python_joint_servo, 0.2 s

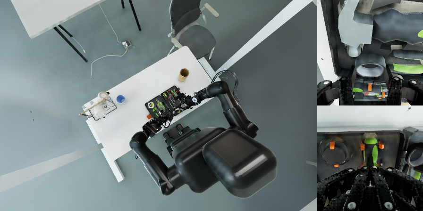R joints 86 -7 -43 85 -12 1 -22, 293 -104 47, 9 17 -98, -3 99 17, 0. L joints -71 5 33 -74 95 -4 0, 296 5 33, 12 -51 -85, 97 23 0, 51. Camera 259 119 1180, 13 -7 -99, -53 -85 -1
right.servo_j([1.493, -0.126, -0.757, 1.477, -0.204, 0.015, -0.384])
right.gripper.move(0.000)
left.servo_j([-1.243, 0.089, 0.583, -1.298, 1.661, -0.069, -0.007])
left.gripper.move(0.051)

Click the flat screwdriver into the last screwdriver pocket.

right.servo_j([1.490, -0.125, -0.758, 1.477, -0.203, 0.020, -0.385])
left.servo_j([-1.242, 0.088, 0.585, -1.300, 1.663, -0.067, -0.006])
left.gripper.move(0.031)
